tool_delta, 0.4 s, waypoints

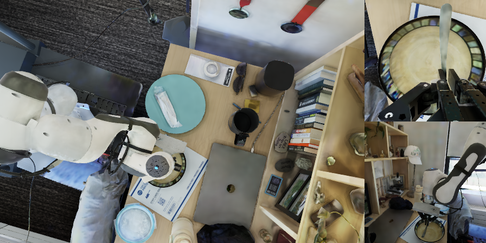R -73 1253 -74, 2 100 -2, 94 -2 -33, 12. Camera 1367, -1 100 8, 100 1 0

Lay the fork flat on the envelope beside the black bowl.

R381583514503501518488
